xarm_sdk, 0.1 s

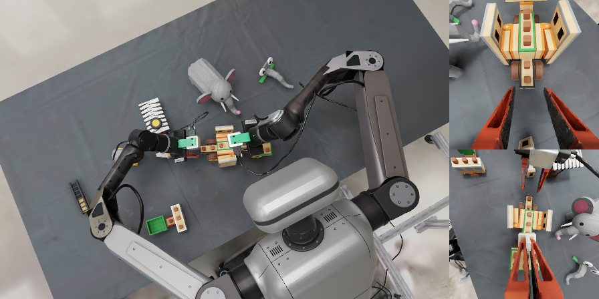R 341 -34 210, 24 38 -89, 94 -32 11, 5. L 426 108 91, -27 -57 -77, -90 44 -1, 44. Camera 151 139 1281, 18 -10 -98, -49 -87 0
right.set_servo_cartesian([340.9, -33.6, 209.9, 172.7, -25.6, 74.2])
right.set_gripper_position(46)
left.set_servo_cartesian([425.8, 108.4, 91.3, -178.9, -39.2, -116.9])
left.set_gripper_position(379)

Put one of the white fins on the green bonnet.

right.set_servo_cartesian([333.3, -49.0, 211.5, 172.8, -25.2, 73.6])
right.set_gripper_position(0)
left.set_servo_cartesian([427.5, 107.0, 101.0, -177.7, -38.7, -118.0])
left.set_gripper_position(393)
